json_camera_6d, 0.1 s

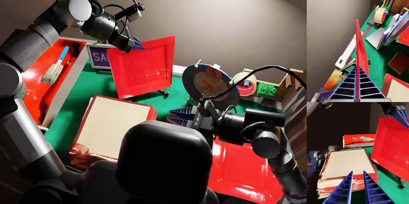R 55 42 746, -91 -20 35, 37 -77 52, 25. L -37 -200 833, 72 16 68, 29 82 -50, 6. Camera 843, 0 -56 -83
{"right": {"position": [0.055, 0.042, 0.746], "rotation": [-0.161, -0.606, -0.779, 0.371, -0.768, 0.522], "gripper": 0.025}, "left": {"position": [-0.037, -0.200, 0.833], "rotation": [0.630, -0.558, -0.540, 0.295, 0.815, -0.499], "gripper": 0.006}}

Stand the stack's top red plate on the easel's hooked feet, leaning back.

{"right": {"position": [0.055, 0.042, 0.746], "rotation": [-0.162, -0.606, -0.779, 0.371, -0.768, 0.522], "gripper": 0.024}, "left": {"position": [-0.035, -0.202, 0.829], "rotation": [0.623, -0.560, -0.546, 0.294, 0.815, -0.499], "gripper": 0.000}}
